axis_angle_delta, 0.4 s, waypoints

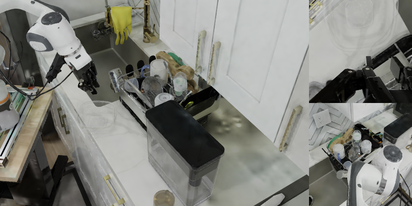R 495 -106 185, 31 10 -95, 7 99 12, 30. Camera 807 -1160 1106, -5 73 -68, 100 8 1

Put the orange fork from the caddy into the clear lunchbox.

position: 14.6 -8.0 4.3; rotation: -0.31 -0.91 0.26 21.3; gripper: 3.0
